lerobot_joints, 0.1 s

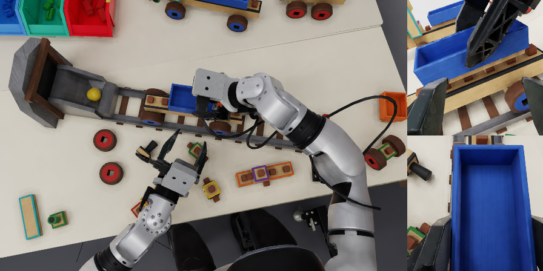R joints -84 -32 51 26 39 49 44, 377 30 128, 26 66 -70, 95 -32 5, 52. L joints -17 59 -27 -43 -42 21 17, 294 61 138, 84 -52 -13, -54 -80 -26, 54. Camera 138 62 822, 23 -4 -97, -17 -98 0
{"right_j1.pos": -84.5, "right_j2.pos": -31.9, "right_j3.pos": 50.6, "right_j4.pos": 25.9, "right_j5.pos": 39.3, "right_j6.pos": 48.7, "right_j7.pos": 43.6, "right_grip.pos": 64, "left_j1.pos": -17.2, "left_j2.pos": 58.7, "left_j3.pos": -27.3, "left_j4.pos": -43.4, "left_j5.pos": -41.8, "left_j6.pos": 21.5, "left_j7.pos": 17.0, "left_grip.pos": 66}

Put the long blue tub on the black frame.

{"right_j1.pos": -84.1, "right_j2.pos": -32.1, "right_j3.pos": 50.5, "right_j4.pos": 26.0, "right_j5.pos": 39.3, "right_j6.pos": 48.4, "right_j7.pos": 43.8, "right_grip.pos": 14, "left_j1.pos": -17.2, "left_j2.pos": 58.7, "left_j3.pos": -27.3, "left_j4.pos": -43.4, "left_j5.pos": -41.8, "left_j6.pos": 21.5, "left_j7.pos": 17.0, "left_grip.pos": 65}
